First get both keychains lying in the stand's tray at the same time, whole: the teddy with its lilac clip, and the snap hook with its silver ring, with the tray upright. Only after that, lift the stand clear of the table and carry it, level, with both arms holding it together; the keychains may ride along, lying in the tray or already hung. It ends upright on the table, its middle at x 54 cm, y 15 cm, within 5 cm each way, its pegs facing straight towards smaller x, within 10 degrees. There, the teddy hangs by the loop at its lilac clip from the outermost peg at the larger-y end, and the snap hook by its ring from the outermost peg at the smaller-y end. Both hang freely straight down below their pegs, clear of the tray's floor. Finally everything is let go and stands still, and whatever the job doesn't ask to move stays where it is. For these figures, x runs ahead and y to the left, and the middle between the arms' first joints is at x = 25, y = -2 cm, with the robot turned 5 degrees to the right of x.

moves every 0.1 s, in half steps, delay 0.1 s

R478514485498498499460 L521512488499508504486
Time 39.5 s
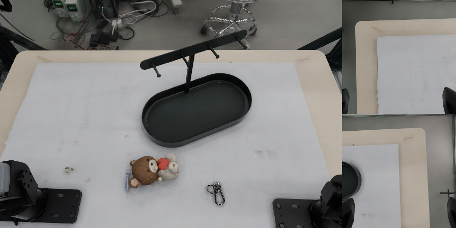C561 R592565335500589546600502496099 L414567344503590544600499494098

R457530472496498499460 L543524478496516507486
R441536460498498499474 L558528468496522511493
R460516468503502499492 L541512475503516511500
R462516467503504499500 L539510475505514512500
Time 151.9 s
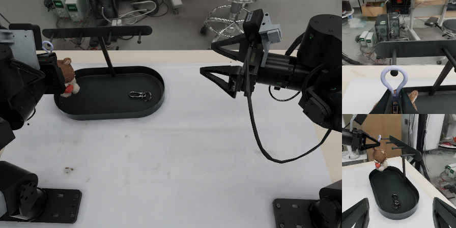C561 R517588333407512536536501593068 L432596343501532595600502498009

hold
hold
L499500504
L500504506
L500506508
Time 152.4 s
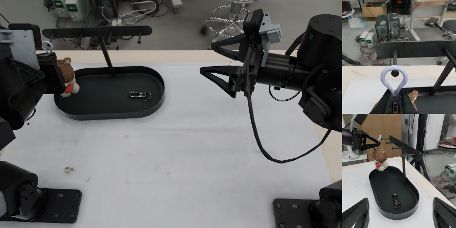C561 R517588333407512536536501593068 L432595343501531595600502499009

L502508507
L501506509
L501504509
L500506508
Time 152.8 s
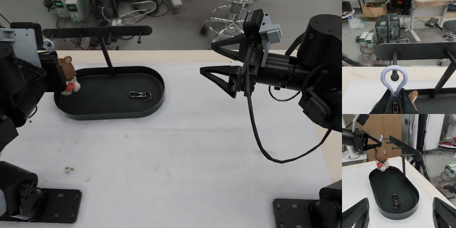C561 R517588333407512536536501593068 L432596345500532595600502499009

L502506507
L501506509
L501506509
L499506510
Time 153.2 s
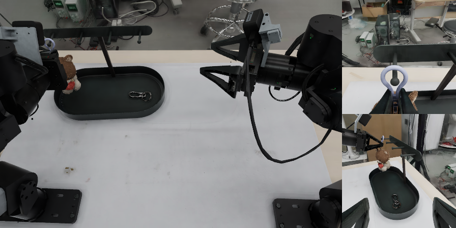C561 R517588333407512536536501593068 L432597346500532595600502499009

L501506511
L501508511
L503510511
L501508509
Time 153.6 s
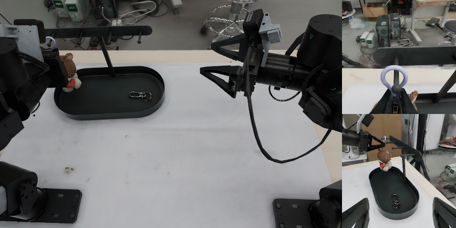C561 R517588333407512536536501593068 L432598349500531595600502500009

L501506504
L500504500
L501506498
L501506498
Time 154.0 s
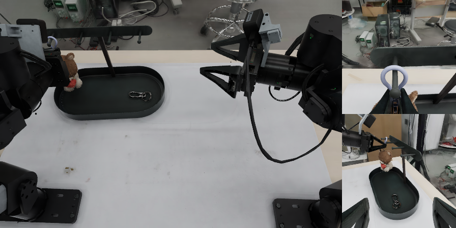C561 R517588333407512536536501593068 L432598349500532595600502499009

L501504498
L501504498
L501504498
L501504498
L501504498
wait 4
L500504500498500499518
L500504500498500499518
L500500500500500500513
L501494503
L501494503
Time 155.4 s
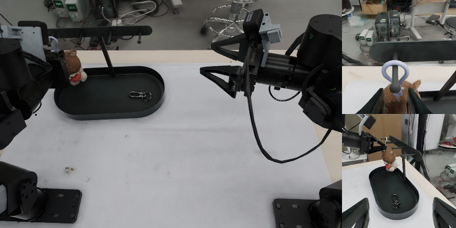C561 R517588333407512536536501593068 L432600349500534594600502499025

L499494502
L500494487499498497500
L502496473497498497500
L504490449489490496500
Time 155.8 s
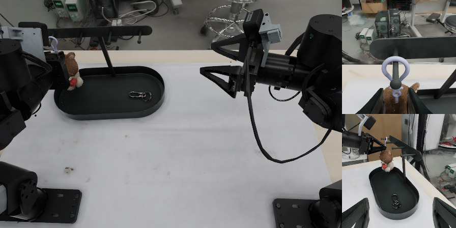C561 R517588333407512536536501593068 L432601348500536593600503499025

L507482431481484494500
L499462456492482491500
L517442480502476486500
L538460478492478487500
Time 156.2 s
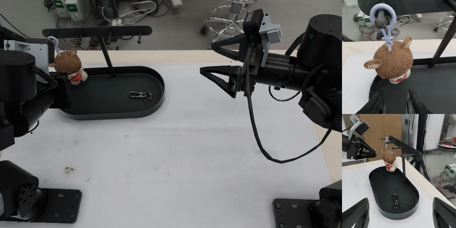C561 R517588333407512536536501593068 L435603336499550587600504499025

L545476478487478489500
L548478488490474486500
L556480495490472484500
L569490494488474484500
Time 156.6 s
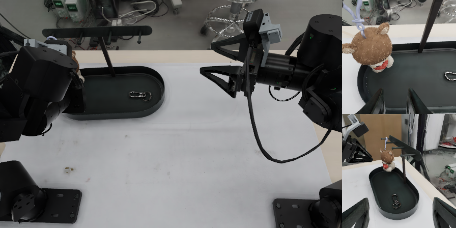C561 R517588333407512536536501593068 L445607331494565576600507501025

L548484500497478482500
L548494507502480482500
L555504513500480485500
L569520513495484490500
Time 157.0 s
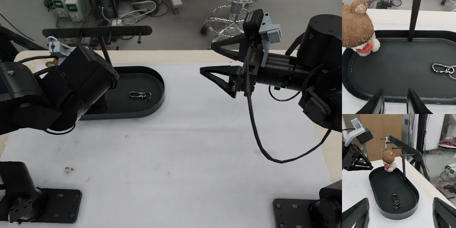C561 R517588333407512536536501593068 L453611330490571569599506508025

L553508512499486489500
L555510517500486485500
L562520524497486484500
L562524524495490488500
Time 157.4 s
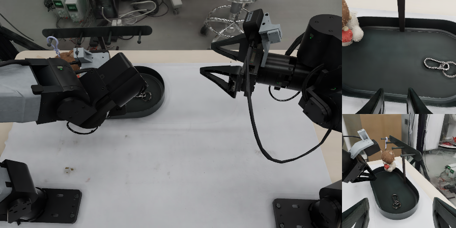C561 R517588333407512536536501593068 L460618331486575564599506514025

L551526524495492490500
L543520528495494488500
L538518533497494489500
L529508528499496491500
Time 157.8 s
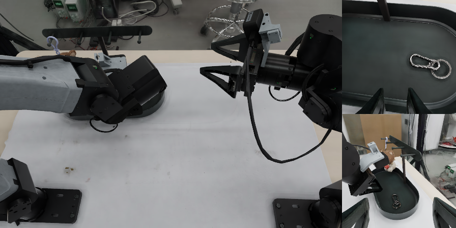C561 R517588333407512536536501593068 L466625333487579560599505516025

L523504528500496494500
L522500530500498494500
L520500529500498494500
L519498527
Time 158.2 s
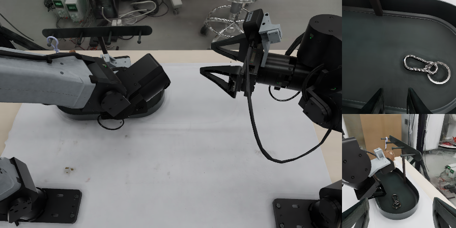C561 R517588333407512536536501593068 L467629335487581557598503517025

L519496527501498496500
L518496529
L518496529501498496500
L515492526
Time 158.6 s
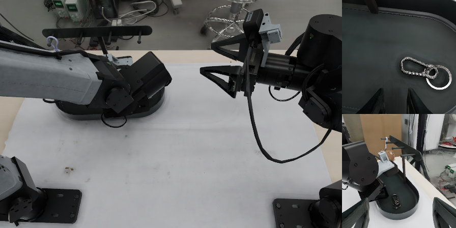C561 R517588333407512536536501593068 L468632337487583554598503518025

L514488521
L515484519506500495500
L515484519506498495500
L513484519506498495500
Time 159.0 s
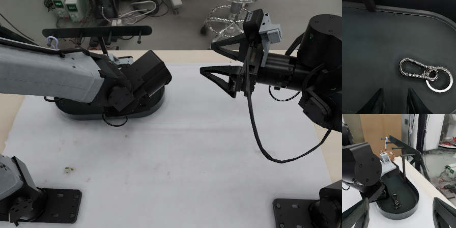C561 R517588333407512536536501593068 L468632337488584554598503517025

L512484521508498496500
L510488516505498497500
L503492509
L500496506
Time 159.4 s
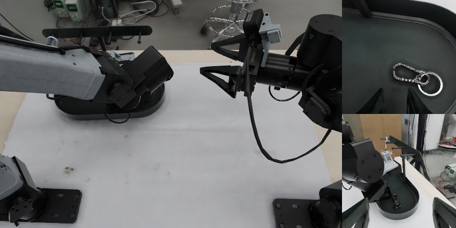C561 R517588333407512536536501593068 L470630339490583555598500518025

L497498503
hold
hold
hold
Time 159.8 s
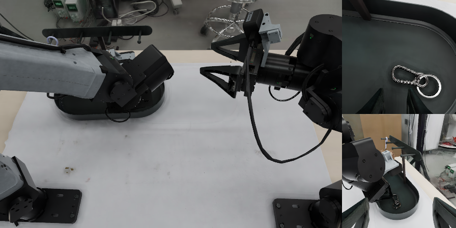C561 R517588333407512536536501593068 L470630339489582555598501518025

hold
L501504504502502501495
L502508507504502501495
L500512508504502501495
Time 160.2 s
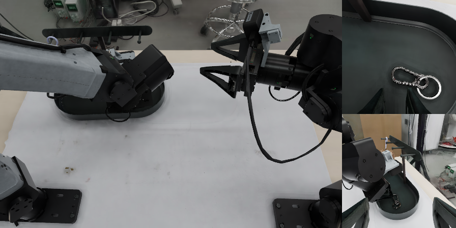C561 R517588333407512536536501593068 L470630340489582556598500518023

L498516508503502503495
L494518506503504505495
L491520501501504504495
L487522500496504505495
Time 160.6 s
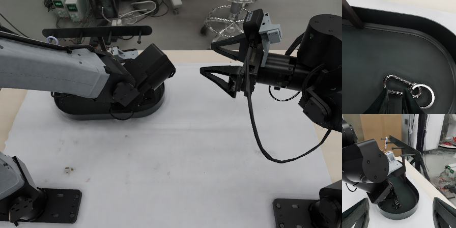C561 R517588333407512536536501593068 L472631343491580560599499517015

L485524500492504504495
L486526498492504506495
L490524497489504503495
L494524498487506500495
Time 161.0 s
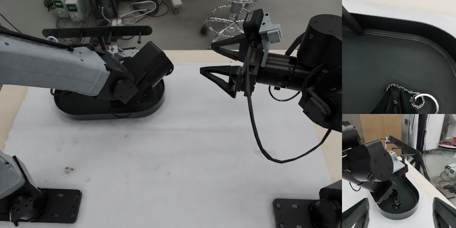C561 R517588333407512536536501593068 L471632345489580559599501517004

L498524499484504497500
L503520497483504495500
L509518497485504495500
L508516494487504496500
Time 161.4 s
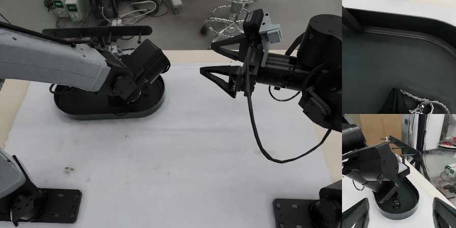C561 R517588333407512536536501593068 L470635346490583554599501516000

L507516492489504496500
L506516489492504498500
L504516489492502498500
L504514489492502498500
